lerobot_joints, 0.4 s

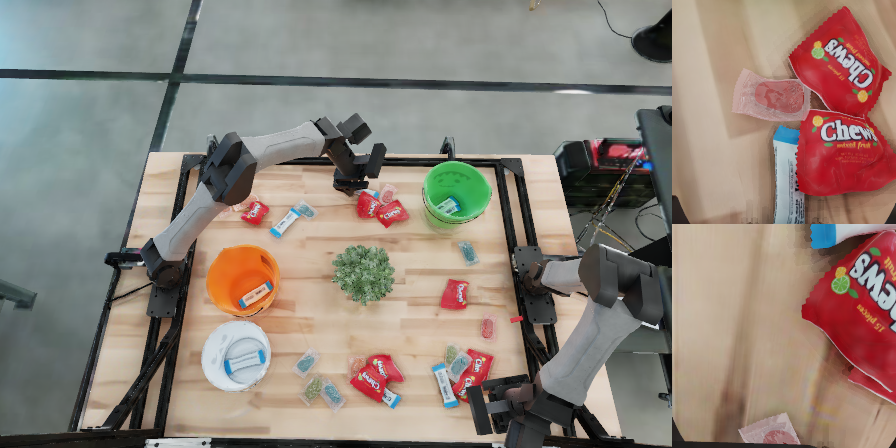R joints 65 106 60 -45 0 57, -271 -386 12, 1 0 -100, 99 16 1, 54. L joints 37 146 124 -49 23 47, 283 -1 13, -14 -47 -87, -96 28 0, 47. Camera -305 24 1045, 41 1 -91, 2 -100 -1
{"right_j1.pos": 64.7, "right_j2.pos": 105.7, "right_j3.pos": 60.2, "right_j4.pos": -45.1, "right_j5.pos": 0.0, "right_j6.pos": 57.4, "right_grip.pos": 73, "left_j1.pos": 37.1, "left_j2.pos": 146.0, "left_j3.pos": 124.4, "left_j4.pos": -48.9, "left_j5.pos": 22.6, "left_j6.pos": 47.4, "left_grip.pos": 64}

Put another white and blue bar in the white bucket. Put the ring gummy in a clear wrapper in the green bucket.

{"right_j1.pos": 64.6, "right_j2.pos": 106.8, "right_j3.pos": 59.5, "right_j4.pos": -44.1, "right_j5.pos": -0.2, "right_j6.pos": 57.3, "right_grip.pos": 58, "left_j1.pos": 36.7, "left_j2.pos": 146.5, "left_j3.pos": 122.6, "left_j4.pos": -47.4, "left_j5.pos": 22.7, "left_j6.pos": 47.4, "left_grip.pos": 47}
